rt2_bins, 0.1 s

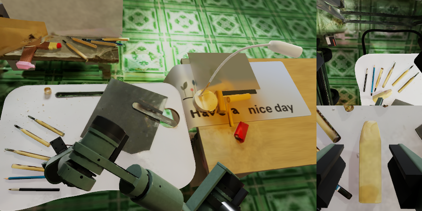R 463 45 60, 40 24 -88, 51 -86 -1, 39. L 406 422 327, 1 -1 -100, 100 -1 1, 75. Camera 251 -90 703, 47 -22 -86, -16 -97 16

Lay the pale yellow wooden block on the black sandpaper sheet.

0 127 128 126 128 130 128 119 128 128 128 128 128 128 0
